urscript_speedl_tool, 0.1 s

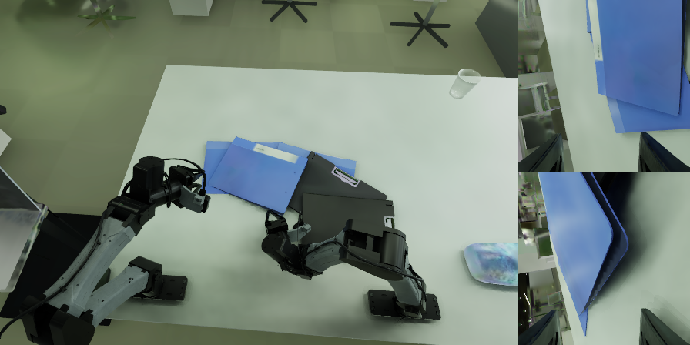R 42 931 398, -25 36 90, 11 93 -35, 49. L -173 736 438, 55 54 64, -25 83 -49, 47. Camera 968, 0 85 53, 100 0 0

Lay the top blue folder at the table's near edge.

speedl(in_tool([0.000, 0.000, 0.000, 0.00, 0.00, 0.00]), a=5) # right
rq_move(131) # right
speedl(in_tool([0.000, 0.000, 0.000, 0.00, 0.00, 0.00]), a=5) # left
rq_move(132) # left
